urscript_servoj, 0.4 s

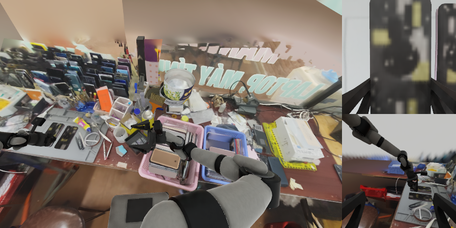R joints -45 60 -83 -99 65 -50 -55, 342 -38 282, -1 99 17, 100 1 0, 84. L joints -32 59 -44 -64 53 29 -19, 453 475 28, 41 -6 -91, -17 -99 -1, 67. Camera 96 -135 814, 55 -10 -83, -6 -99 8
servoj([-0.7840, 1.0554, -1.4439, -1.7281, 1.1294, -0.8698, -0.9638]) # right
rq_move(17) # right
servoj([-0.5527, 1.0227, -0.7766, -1.1191, 0.9324, 0.5057, -0.3400]) # left
rq_move(66) # left

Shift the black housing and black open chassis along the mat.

rq_move(14) # right
servoj([-0.5323, 0.9822, -0.7520, -1.0724, 0.8981, 0.4781, -0.3687]) # left
rq_move(108) # left
